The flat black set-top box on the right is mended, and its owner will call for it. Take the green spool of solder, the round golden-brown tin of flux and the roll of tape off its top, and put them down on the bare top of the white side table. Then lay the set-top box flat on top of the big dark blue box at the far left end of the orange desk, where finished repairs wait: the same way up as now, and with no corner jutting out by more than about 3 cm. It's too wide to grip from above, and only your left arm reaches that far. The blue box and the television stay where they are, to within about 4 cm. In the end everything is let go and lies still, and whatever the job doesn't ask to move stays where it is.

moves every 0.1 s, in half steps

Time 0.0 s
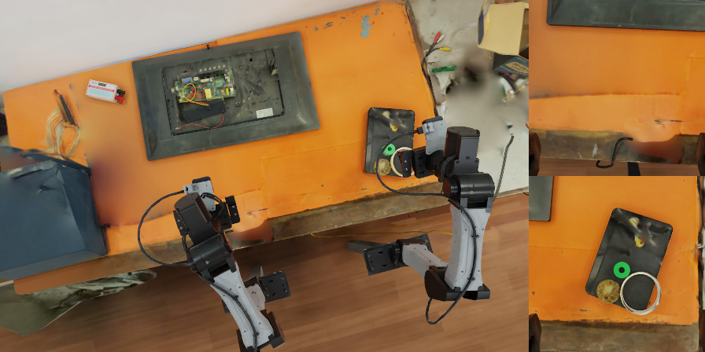C584 R595776298484586548597504525098 L465777264487589544597501525098

R512526501494506499500
R527554500486510497500
R547602500475518494500
R566630500469526493500
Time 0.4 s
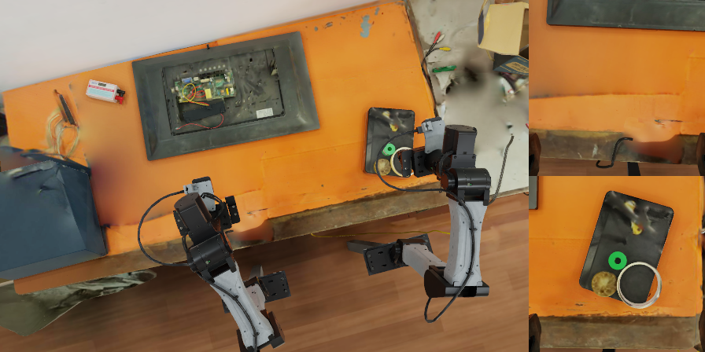C584 R599787298487591540598505519098 L465777264487589544597501525098

R575650503465530492492
R578654507465530492492
R575644513467530491478
R569632514471528491482
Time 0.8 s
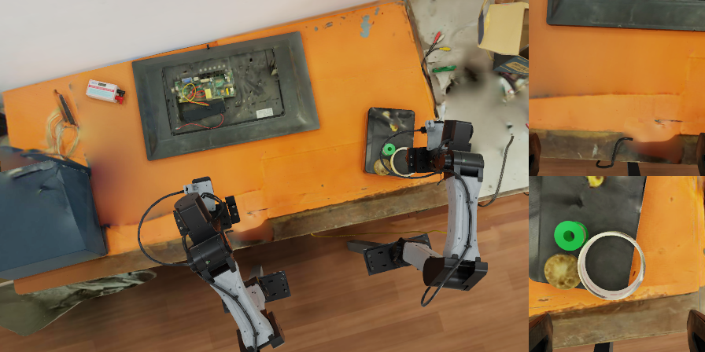C584 R611812298496598521600503503079 L465777264487589544597501525098

R555602510479522493460
R544580506483518494462
R528544502491512494476
R515522499495506497495
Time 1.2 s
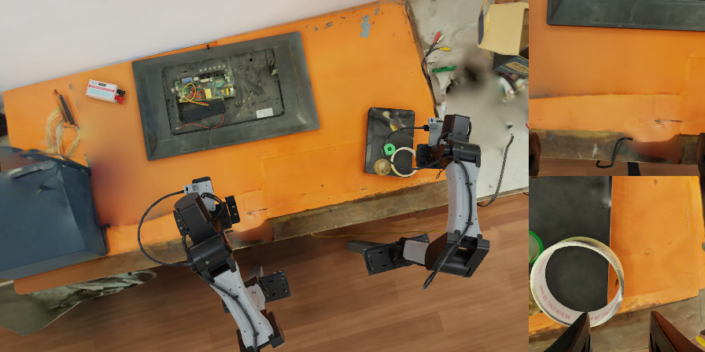C584 R617823300500599514600501495037 L465777264487589544597501525098

R507508495
R504508491494504499500
R505508489494504501500
R503508486494504501500
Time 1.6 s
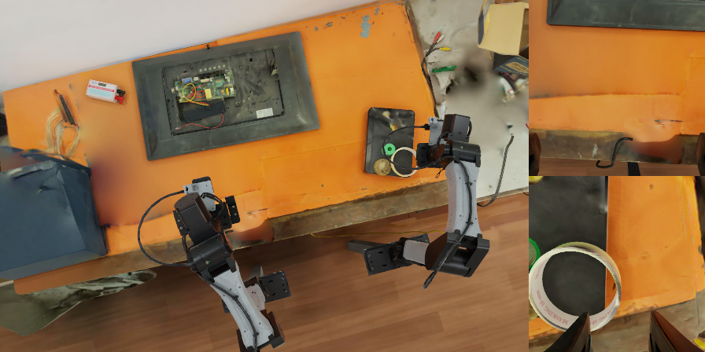C584 R617823301501599515600500494037 L465777264487589544597501525098

R503508488494502501500
R500508490494502501500
R500506492
R499504494
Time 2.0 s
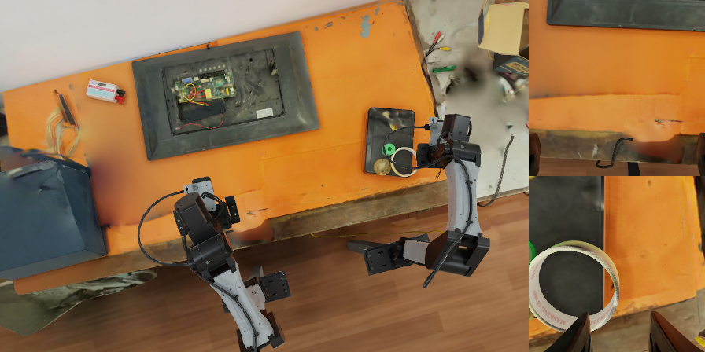C584 R618824301501599514600500493037 L465777264487589544597501525098

R499500494
R499500496
hold
hold
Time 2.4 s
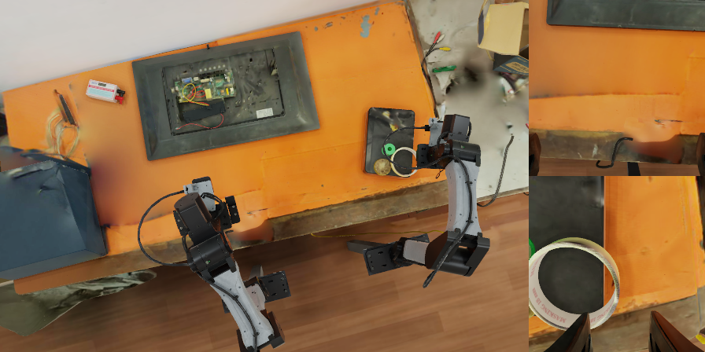C584 R617824300501599513600500493037 L465777264487589544597501525098

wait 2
R503518497
R506538493
R508560494
R507568506
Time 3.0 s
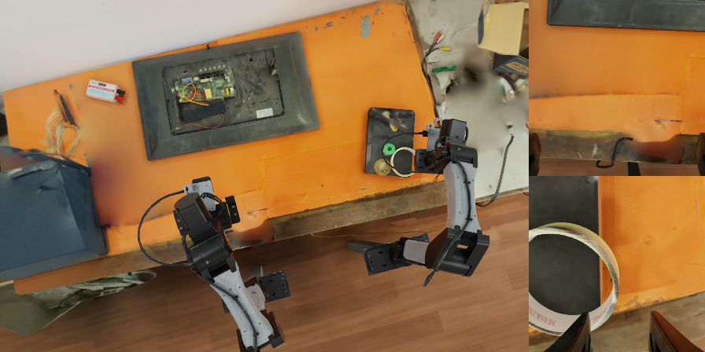C584 R618832296500600509600501492037 L465777264487589544597501525098

R504558517509496498500
R505546524509496498500
R504532528511496498500
R504524526511496498500
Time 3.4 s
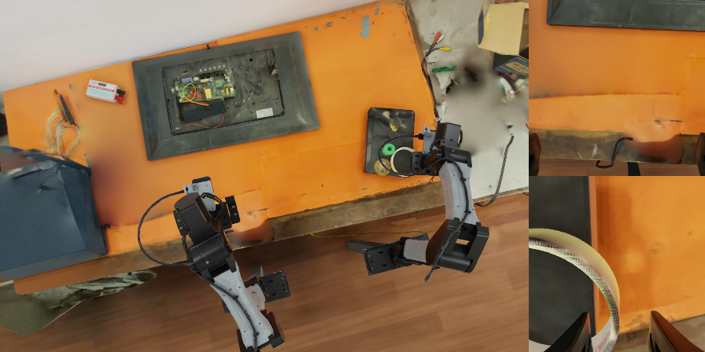C584 R618840296500600509600500491037 L465777264487589544597501525098

R504514519509496498500
R502508517506496499500
R503502515506496499500
R501500513504496499500
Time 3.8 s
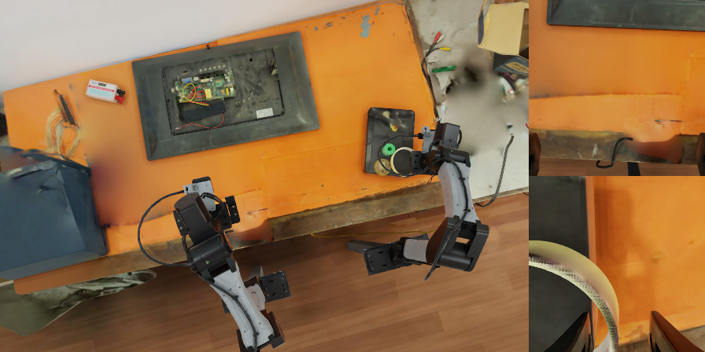C584 R618841297501599511600500491037 L465777264487589544597501525098

R502500511
R500500508
R500500508502496498463
R499500506502498500463
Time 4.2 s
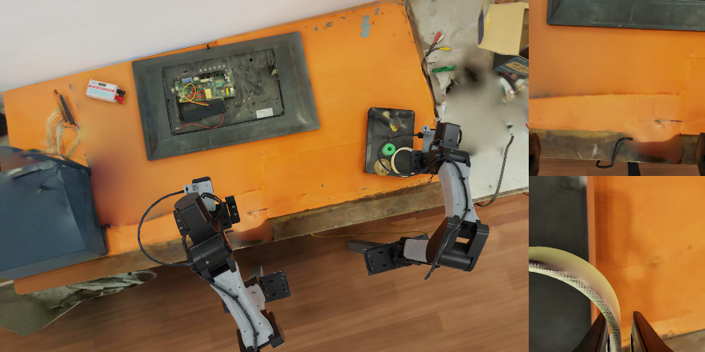C584 R618841298501599512600500493011 L465777264487589544597501525098

R499500504502498500484
R500498502502498500495
R500500502500500500495
R500500500500500500495
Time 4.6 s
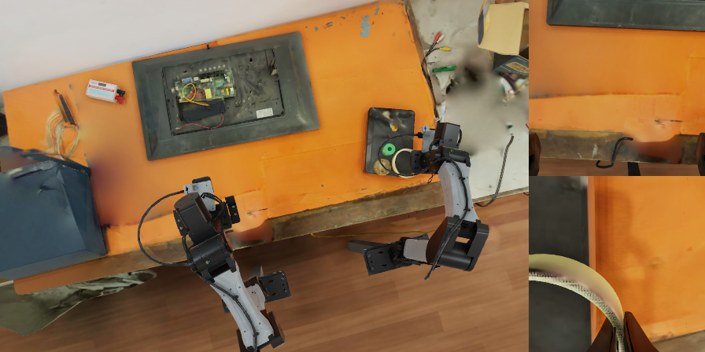C584 R619841298501599512600500493006 L465777264487589544597501525098

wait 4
R506476499
R515452497
R541422507502504500495
R566400517502508498495
R596424538502518498495
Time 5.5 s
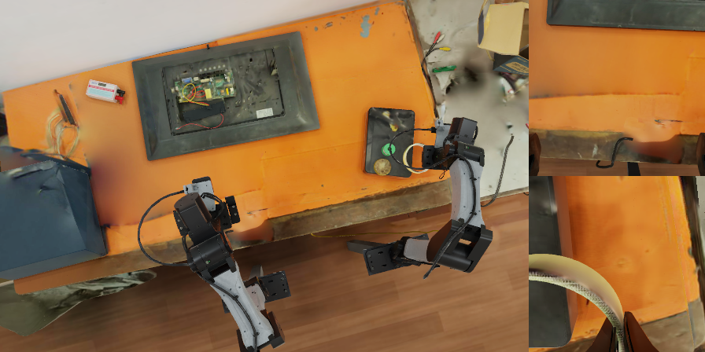C584 R627830302503599515599499488006 L465777264487589544597501525098

R613462552498524502495
R622502558493530505495
R625514563493532505495
R623504571500532502495
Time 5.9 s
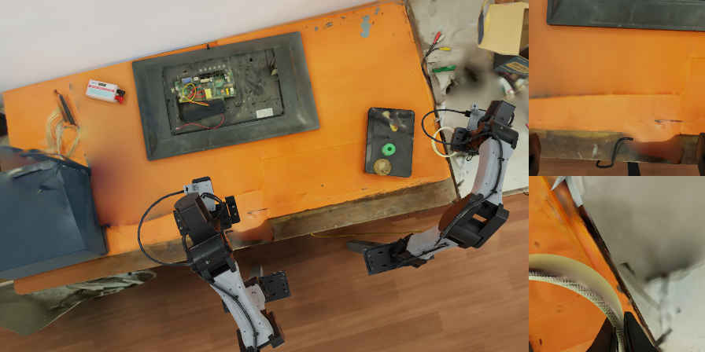C584 R648831313504599512596499472006 L465777264487589544597501525098

R624494575502534500495
R616494569502534500495
R608498559500534502495
R590518545495532503495
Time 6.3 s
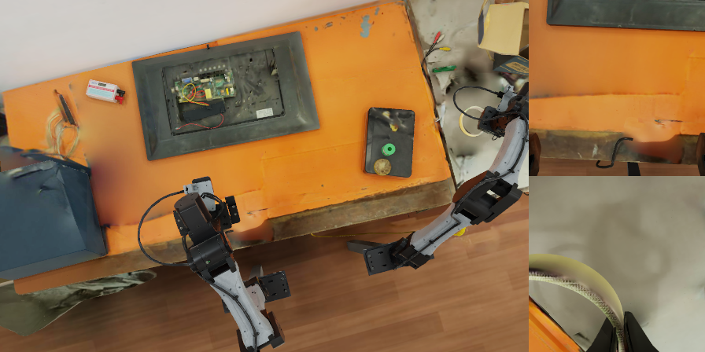C584 R669831327508599515590499457006 L465777264487589544597501525098

R579532538495530505495
R545564516492522506495
R520586501490514508495
R501580488490508506495
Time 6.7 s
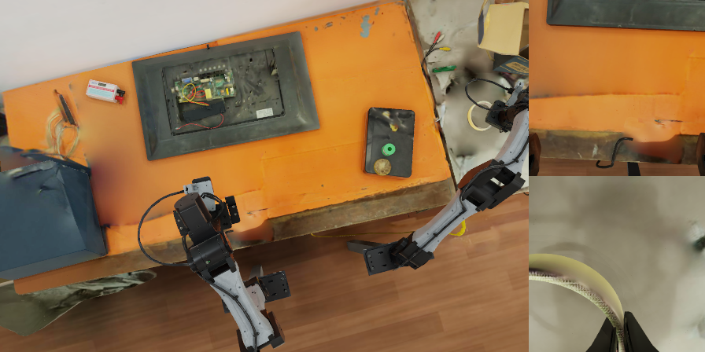C584 R677841331506599510586500449006 L465777264487589544597501525098

R500566498495506503495
R505548503
R507538506
R505526503
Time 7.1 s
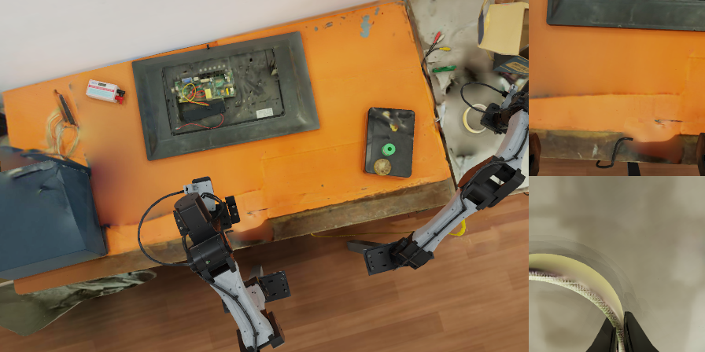C584 R677848331506599510586500449006 L465777264487589544597501525098

R502518500
R502510500
R502510498
R501510496
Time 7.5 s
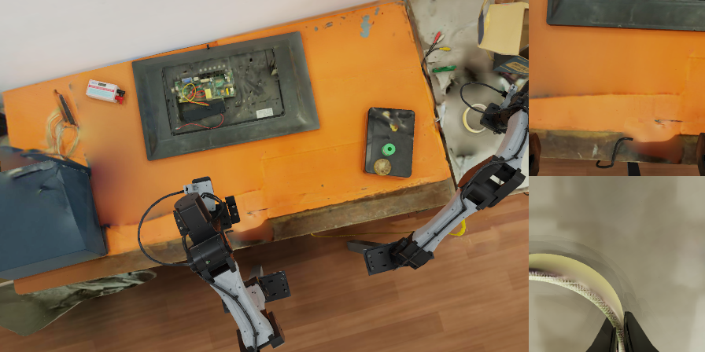C584 R678848332506599511586500448006 L465777264487589544597501525098

R499510496
R499510496498502500525
R499508496498502500525
R500504498500500500519
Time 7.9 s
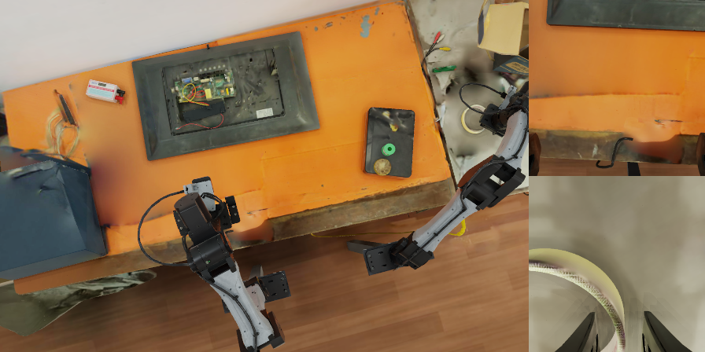C584 R677850331506599510585500447029 L465777264487589544597501525098

hold
hold
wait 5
R498472500
R496446499
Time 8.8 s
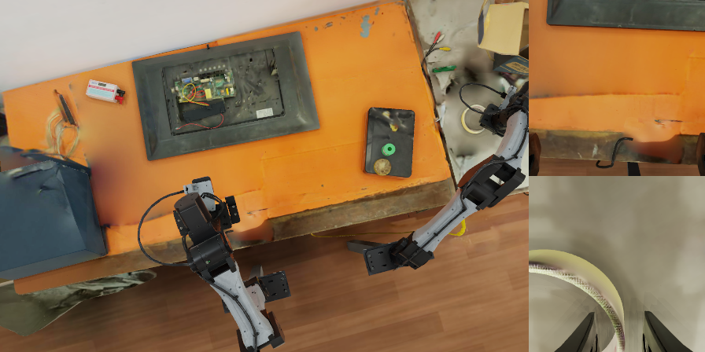C584 R677849331506599509585500447029 L465777264487589544597501525098

R486394497505500497500
R478350497507500495500
R432354485507494495500
R393360474509488496500
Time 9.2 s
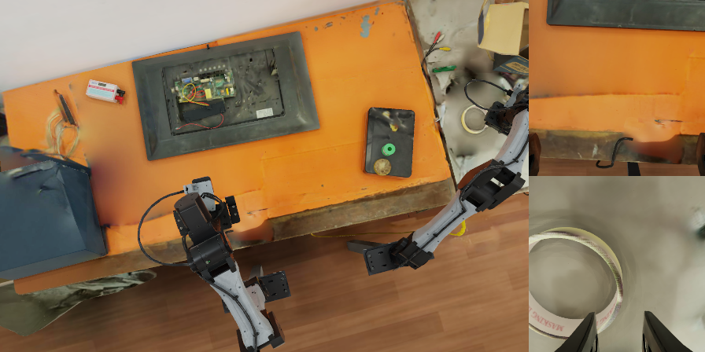C584 R674837329506599509585500448029 L465777264487589544597501525098

R346396463506480499500
R330430470506476499500
R332460472508476500505
R340472474510480500505
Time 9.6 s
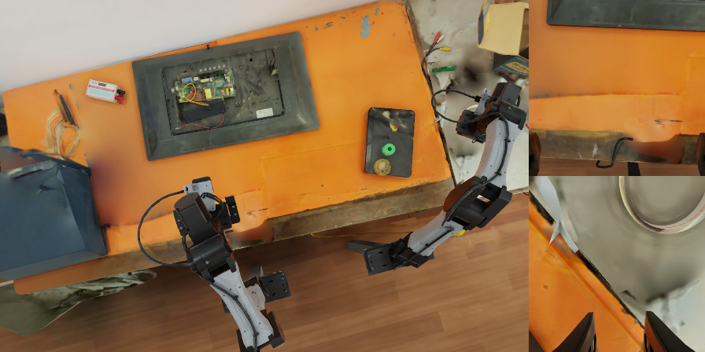C584 R646830320503600507592500460032 L465777264487589544597501525098

R344470475513480499508
R343462479515482499506
R341462478516482502508
R339466476514482503506
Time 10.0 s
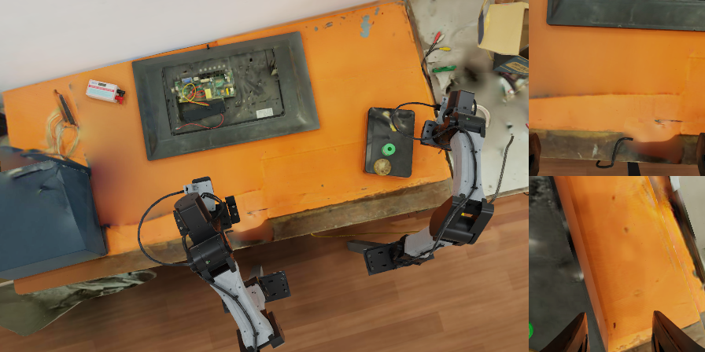C584 R620828314501600508596501474042 L465777264487589544597501525098

R352472473512486503508
R364474475509488504505
R396476481509494504513
R421476486509498504511
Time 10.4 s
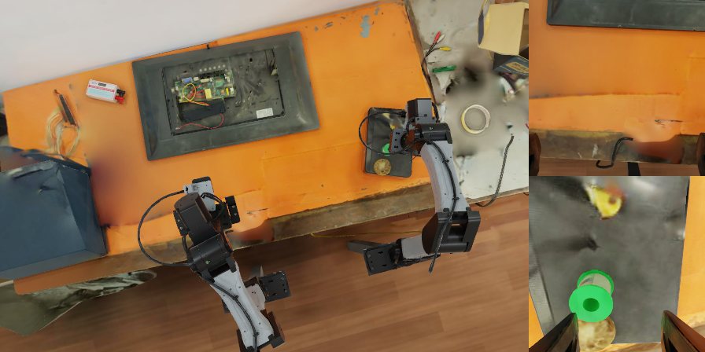C584 R599828309499600509599502484055 L465777264487589544597501525098

R457478492509502504506
R478478497509504504500
R490478500508504502500
R492478500508502502500
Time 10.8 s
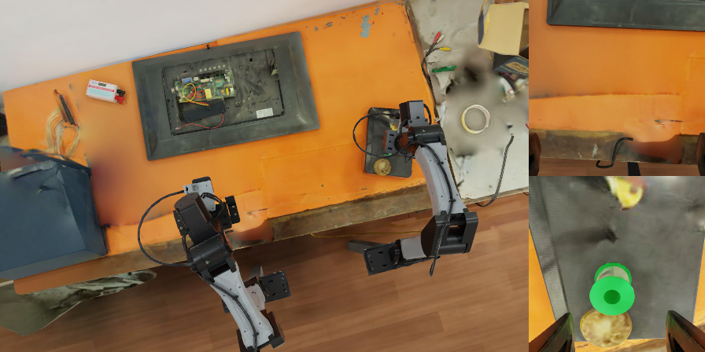C584 R596828309499600510598503482058 L465777264487589544597501525098

R492476500508500502500
R492476500508500502500
R492480500508500502500
R494486501
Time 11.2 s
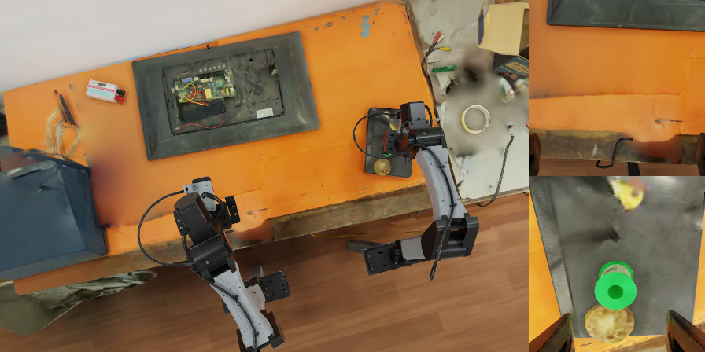C584 R595825309499599513598504482058 L465777264487589544597501525098

R496496501
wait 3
R498522500494498501500
R498542500488498499500
R497566497482498498500
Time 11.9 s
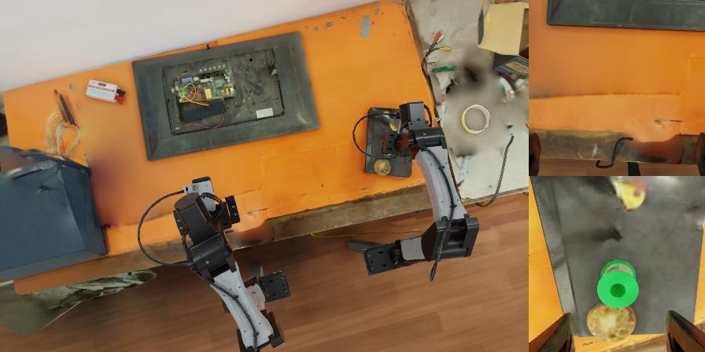C584 R595826309498599512598504482058 L465777264487589544597501525098

R495588495476498499500
R497584493480500499500
R499566496486500499500
R498548500492500500500
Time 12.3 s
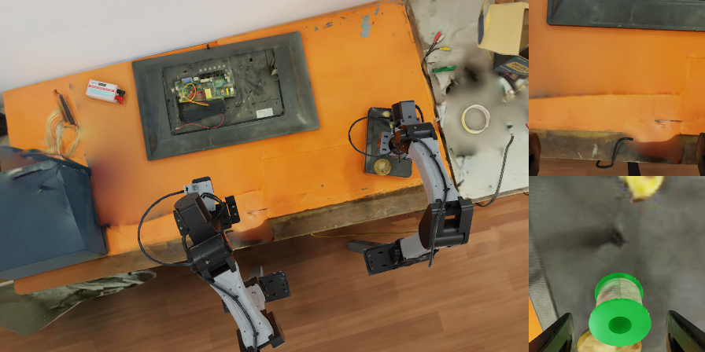C584 R594837308499600503598501482058 L465777264487589544597501525098

R499540504
R498534502
R498528498
R499520496
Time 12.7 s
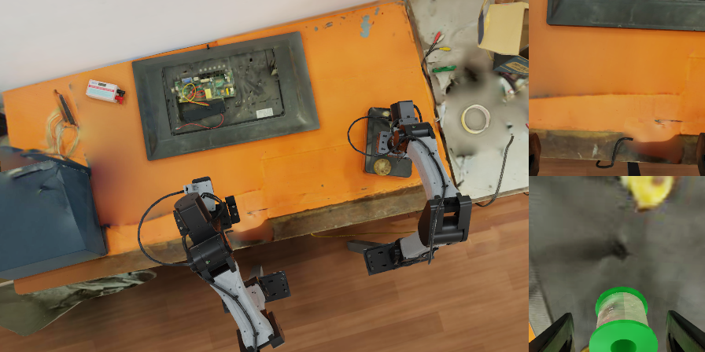C584 R594839309499600504598502482058 L465777264487589544597501525098

R499518496
R499518494
R499516494
R501510494496500499460
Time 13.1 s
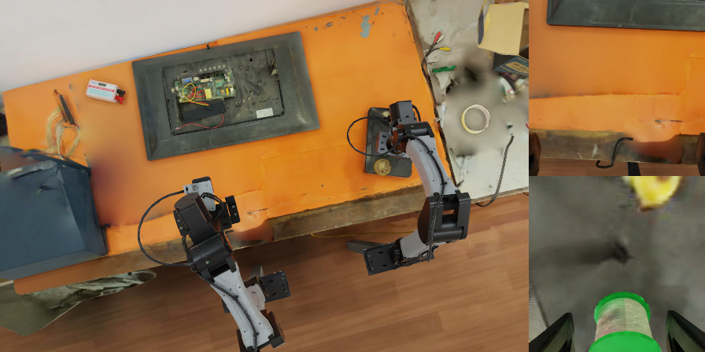C584 R594841308499600502598501482049 L465777264487589544597501525098

R500504498498500500460
R500500498500500500460
R500500500500500500468
R500500500500500500468
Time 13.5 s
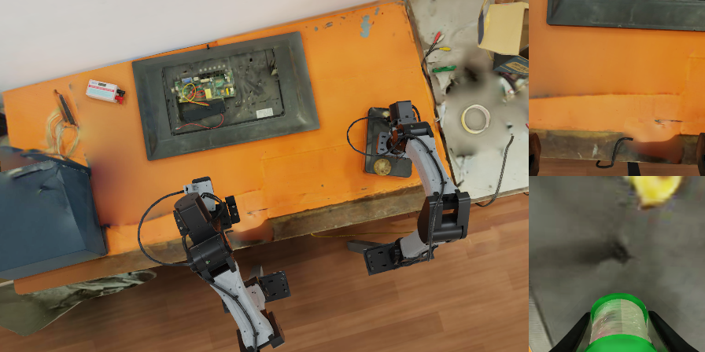C584 R594841308499600501598501482033 L465777264487589544597501525098

R500500500500500500468
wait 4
R501474504
R502450509
R531420515500508500490
R559402521502516500490
R608428510500530500490
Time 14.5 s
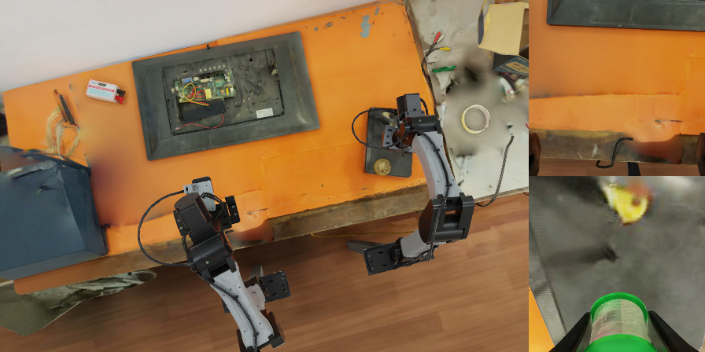C584 R598832312498600503597502477033 L465777264487589544597501525098

R648460497496542499490
R665486486494546499490
R666492492496546499490
R663494504500544498490
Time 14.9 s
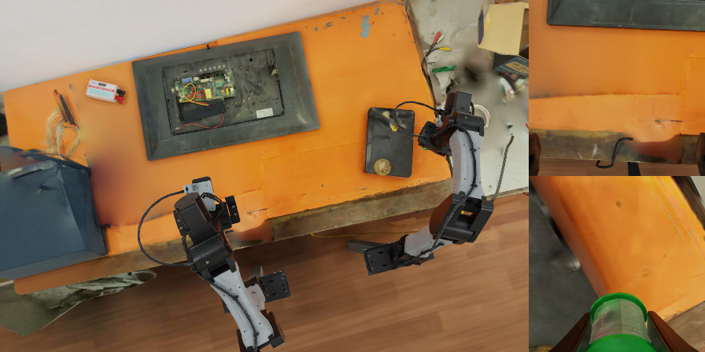C584 R622830311499600501588501453034 L465777264487589544597501525098

R662494508500542498490
R665494507500544498490
R665492505500544498490
R656508500500544498490
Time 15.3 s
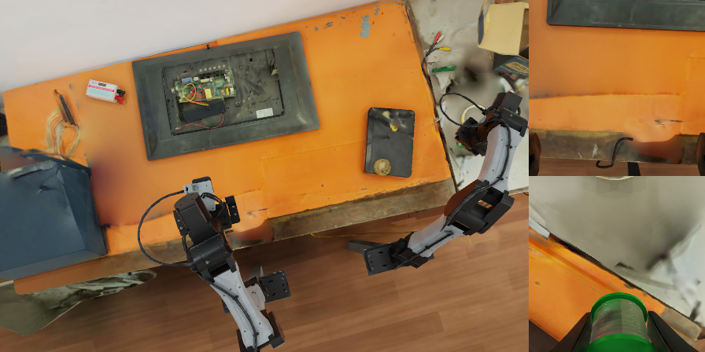C584 R653832314499600502570502429034 L465777264487589544597501525098

R646524498498544498490
R595556495498530500490
R552578495498516500490
R521572497
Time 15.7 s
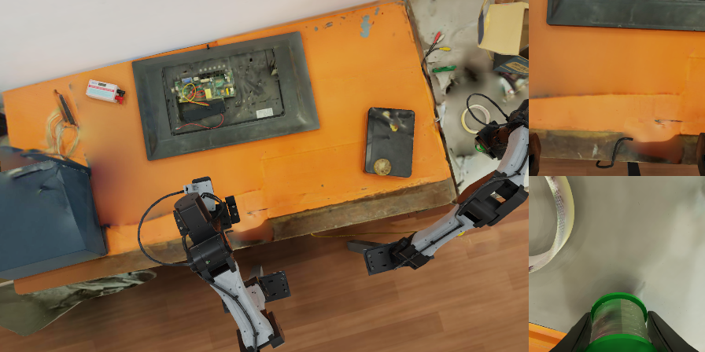C584 R667842312498600500558501419034 L465777264487589544597501525098

R511560505
R514542509506500493490
R514530509506500493490
R512516509503500495490
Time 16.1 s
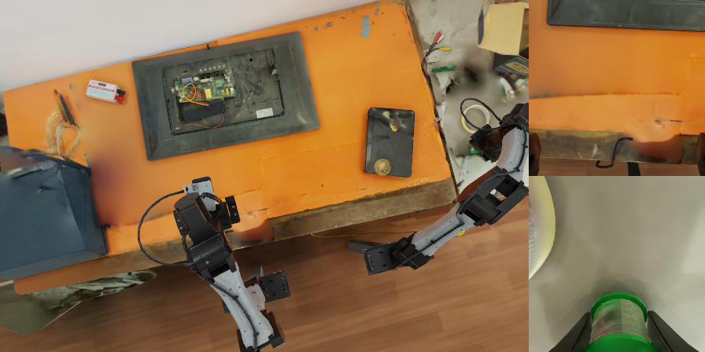C584 R667849312498600500558501419034 L465777264487589544597501525098

R512506509
R511502505
R509500504
R508498502
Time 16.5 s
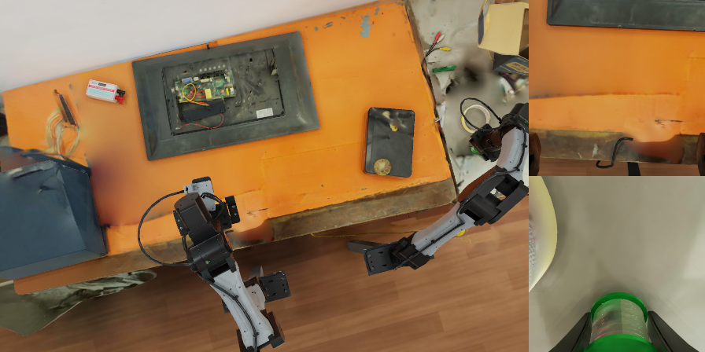C584 R668850313499600501558501419034 L465777264487589544597501525098

R508498502
R506498501500500498524
R506498501500500498524
R506496501500500498521
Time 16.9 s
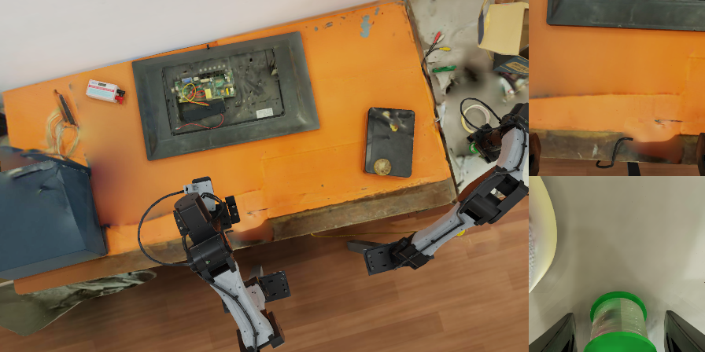C584 R668850313499600501558501419055 L465777264487589544597501525098

R506496501
R504498501
hold
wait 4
R498476498
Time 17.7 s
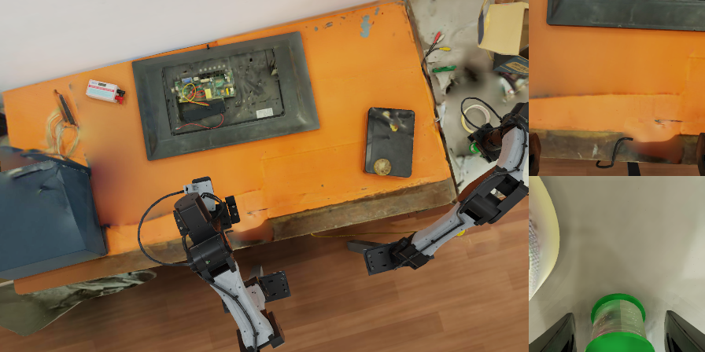C584 R669850313500600502558501419056 L465777264487589544597501525098

R497452497
R488406497
R481368494
R435368481502482500500
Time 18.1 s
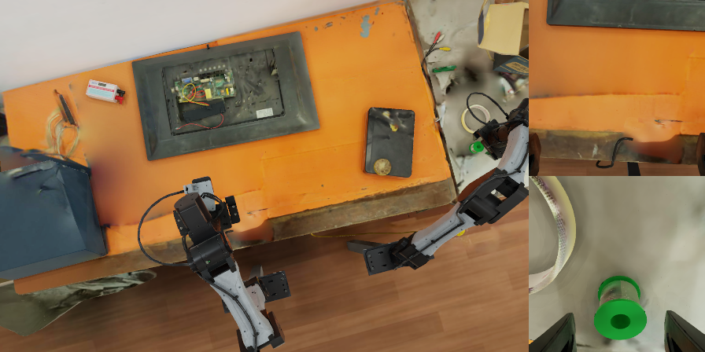C584 R669840315500600502558501419056 L465777264487589544597501525098

R390376469504462499500
R344414456504444499500
R331450458506432499500
R333480460508428500500
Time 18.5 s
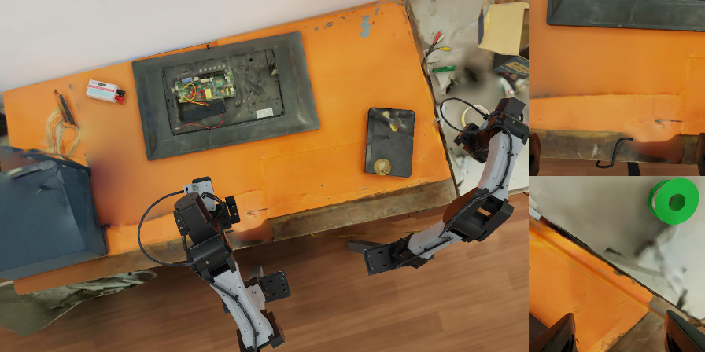C584 R646829308500600502578501437056 L465777264487589544597501525098

R343492469513428499500
R350492476517428498508
R349488480519428498508
R349488480519428498508
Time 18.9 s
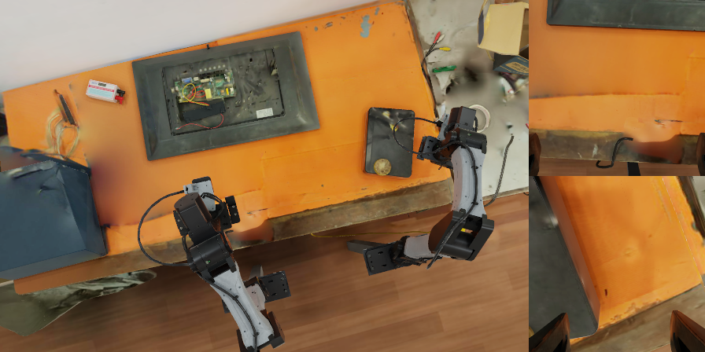C584 R620829302500600504596501471063 L465777264487589544597501525098

R347490478516430500500
R362494477516436500507
R378494477514444501505
R410494482512458501510
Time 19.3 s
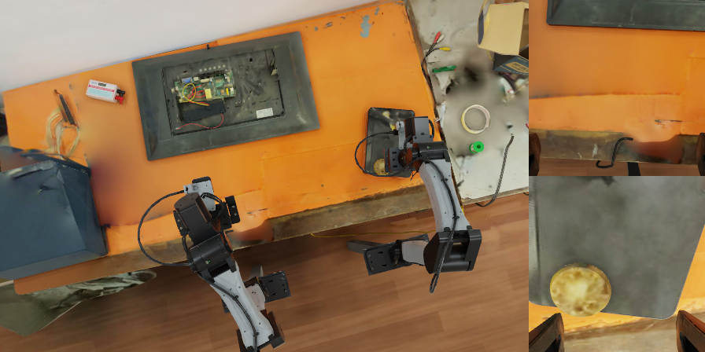C584 R597829297498600509600501506071 L465777264487589544597501525098

R429492486510468502508
R461492491510482502505
R481492494508492502500
R495492493506496501500
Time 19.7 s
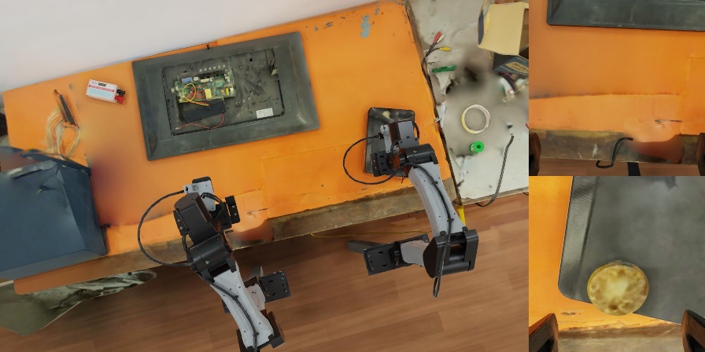C584 R590830296497599510599501516077 L465777264487589544597501525098

R497492495506498501500
R497492493506498501500
R497492493506498501500
R497492495505498503500
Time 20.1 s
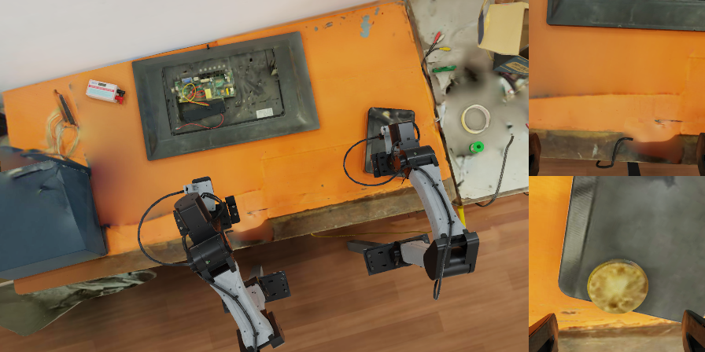C584 R590829296497599512599501516077 L465777264487589544597501525098

R497494497
hold
hold
hold
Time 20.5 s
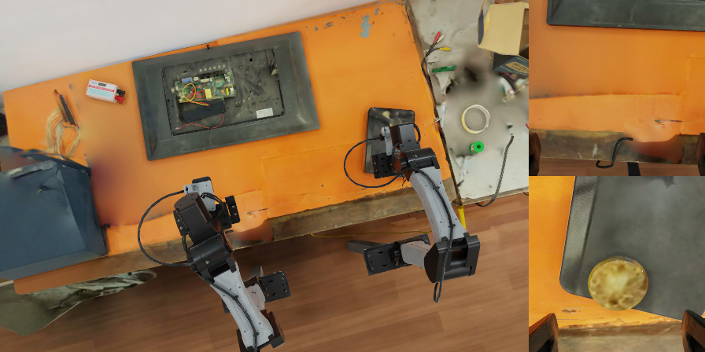C584 R590828295497599512599501516077 L465777264487589544597501525098

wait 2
R498526500490500498500
R498550500482500496500
R498568498479500495500
R500576498477500495500
R500562498484500496500
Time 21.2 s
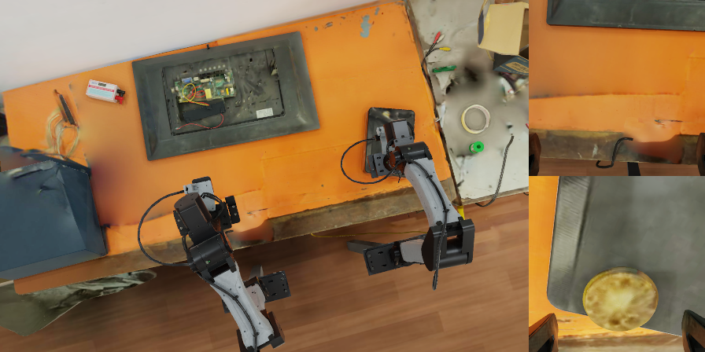C584 R590837295498600503599501517077 L465777264487589544597501525098

R500546502492500498500
R500530502
R500520502
R500514502
